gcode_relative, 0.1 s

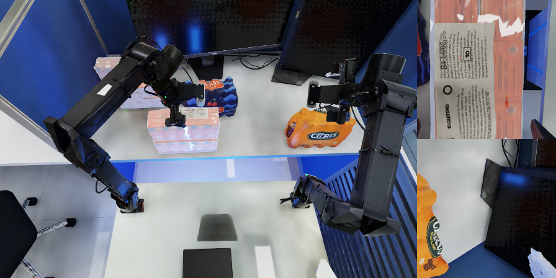R 252 -344 309, 70 0 -72, 72 1 70, 88. L 240 102 223, -1 -33 -94, -100 -2 2, 87. Camera -181 38 828, 47 -2 -88, -3 -100 1

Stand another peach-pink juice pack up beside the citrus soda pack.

T2 G91 G1 X7.3 Y6.1 Z9.2 A-0.1 B0.1 C3.5 S87.3
